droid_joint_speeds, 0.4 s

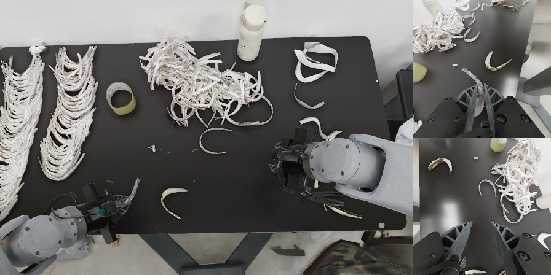R joints 27 -29 -59 -120 58 23 7, 376 -154 141, 33 37 -87, 93 -27 25, 34. L joints 35 0 11 -119 -34 5 -14, 299 216 84, 39 -52 -76, -90 -38 -21, 12. Camera 165 22 925, 33 -2 -94, -6 -100 0

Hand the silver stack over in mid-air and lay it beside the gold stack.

[-0.07, 0.12, 0.06, 0.03, 0.46, 0.25, -0.25, 0.50, 0.15, 0.06, 0.17, 0.22, -0.30, -0.32, 0.20, 1.00]
